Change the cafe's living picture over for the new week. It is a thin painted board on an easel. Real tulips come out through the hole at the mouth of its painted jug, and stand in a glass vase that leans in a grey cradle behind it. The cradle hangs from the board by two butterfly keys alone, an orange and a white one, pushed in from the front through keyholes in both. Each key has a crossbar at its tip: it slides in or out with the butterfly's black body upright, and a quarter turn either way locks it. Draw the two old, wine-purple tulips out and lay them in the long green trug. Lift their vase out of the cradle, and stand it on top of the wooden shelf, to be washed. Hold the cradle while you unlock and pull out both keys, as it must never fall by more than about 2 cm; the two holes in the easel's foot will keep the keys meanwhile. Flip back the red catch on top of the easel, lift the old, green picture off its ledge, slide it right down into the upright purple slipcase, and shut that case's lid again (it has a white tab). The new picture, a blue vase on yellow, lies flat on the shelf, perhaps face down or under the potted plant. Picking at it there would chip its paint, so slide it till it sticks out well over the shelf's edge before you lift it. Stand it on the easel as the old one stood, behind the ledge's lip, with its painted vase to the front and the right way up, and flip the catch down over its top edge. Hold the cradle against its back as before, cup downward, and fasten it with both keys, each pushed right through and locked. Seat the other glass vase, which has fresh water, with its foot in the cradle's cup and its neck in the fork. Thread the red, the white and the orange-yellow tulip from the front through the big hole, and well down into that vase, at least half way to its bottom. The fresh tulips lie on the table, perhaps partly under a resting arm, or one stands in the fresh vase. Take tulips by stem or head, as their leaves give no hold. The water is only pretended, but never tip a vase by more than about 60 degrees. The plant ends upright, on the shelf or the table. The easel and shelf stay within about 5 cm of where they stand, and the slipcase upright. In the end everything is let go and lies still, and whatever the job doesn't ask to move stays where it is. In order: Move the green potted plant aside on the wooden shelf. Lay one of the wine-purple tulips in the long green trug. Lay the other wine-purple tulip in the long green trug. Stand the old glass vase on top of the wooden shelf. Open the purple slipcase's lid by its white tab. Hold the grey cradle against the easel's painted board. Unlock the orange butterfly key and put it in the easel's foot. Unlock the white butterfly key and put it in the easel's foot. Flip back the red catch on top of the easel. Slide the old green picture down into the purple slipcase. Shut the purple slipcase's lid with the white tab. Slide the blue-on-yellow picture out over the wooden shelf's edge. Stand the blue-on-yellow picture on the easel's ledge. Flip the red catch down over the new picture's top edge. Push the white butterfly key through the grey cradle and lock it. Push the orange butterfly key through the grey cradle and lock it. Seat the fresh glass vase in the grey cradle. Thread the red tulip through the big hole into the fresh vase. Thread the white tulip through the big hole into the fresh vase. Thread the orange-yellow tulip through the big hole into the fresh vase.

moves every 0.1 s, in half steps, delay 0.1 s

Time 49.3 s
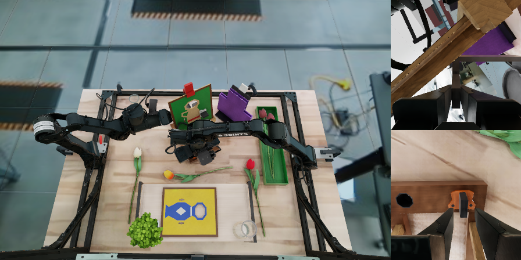C565 R501744336493600506411497454022 L488709368594507533479589540010

R511460515527526515500
R517450523540542529500
R520440526546550539500
R522434526545554551500
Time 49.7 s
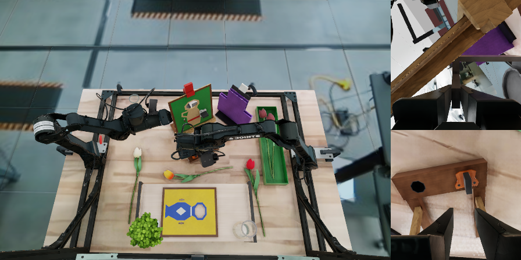C565 R504735339483594530404491472022 L488709368594507533479589540010

R522432526543552557500
R523436524535550563500
R524438521532548566500
R524440519525544571500
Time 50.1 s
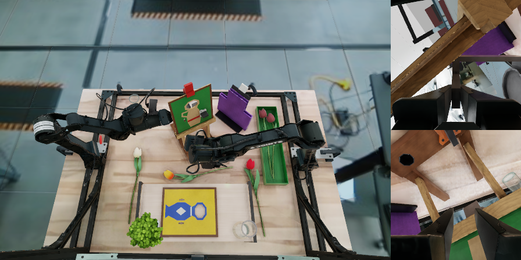C565 R507722343466570563410457498022 L488709368594507533479589540010

R522440520520542575500
R521442522511540577500
R521444524507540578500
R519452523504536573500
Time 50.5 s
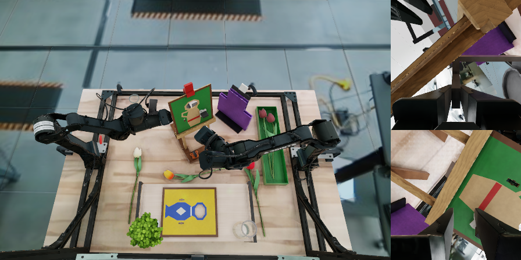C565 R511710347459540582445418512022 L488709368594507533479589540010

R517460521501530566500
R508474525500520548500
R501484529498514532500
R492498537498506516500
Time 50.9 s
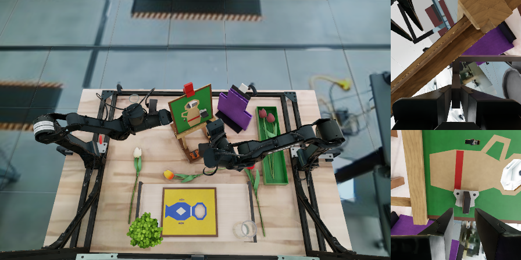C565 R513703352462523589485403518022 L488709368594507533479589540010

R486506540500502506500
R485510542
R486508540
R490504522
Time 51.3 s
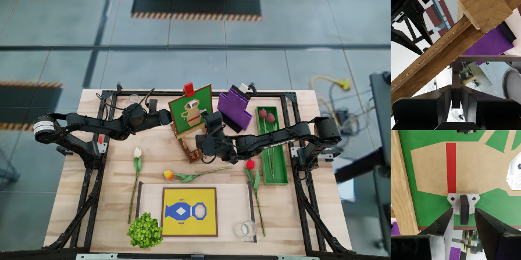C565 R511704360463521590490402519022 L488709368594507533479589540010

R496504507
R500502500500500500477
R500502500500500500477
R500502500500500500488
